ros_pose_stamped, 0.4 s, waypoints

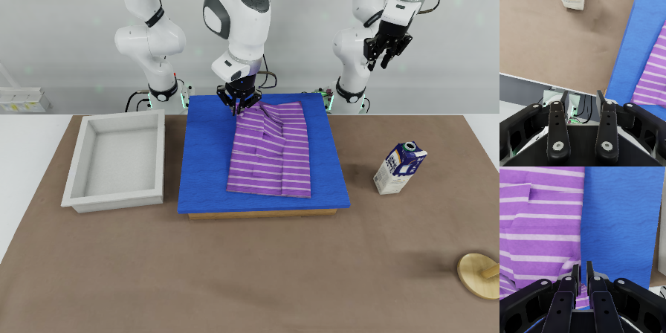R 367 -78 218, -1 -14 -99, -2 -99 14, 12. L 274 345 319, 0 -1 -100, 25 -97 0, 42. Camera 1051 -45 882, -58 1 -81, 0 100 1
right_pose: {position: {x: 0.3671, y: -0.0782, z: 0.2177}, orientation: {x: 0.998, y: -0.010, z: -0.004, w: 0.069}}
right_gripper: {position: 0.0116}
left_pose: {position: {x: 0.2741, y: 0.3449, z: 0.3191}, orientation: {x: 0.992, y: 0.128, z: -0.001, w: 0.002}}
left_gripper: {position: 0.0419}

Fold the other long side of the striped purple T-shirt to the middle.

right_pose: {position: {x: 0.3667, y: -0.1024, z: 0.1830}, orientation: {x: 1.000, y: -0.010, z: -0.001, w: 0.026}}
right_gripper: {position: 0.0000}
left_pose: {position: {x: 0.2739, y: 0.3450, z: 0.3189}, orientation: {x: 0.992, y: 0.127, z: -0.001, w: 0.003}}
left_gripper: {position: 0.0416}
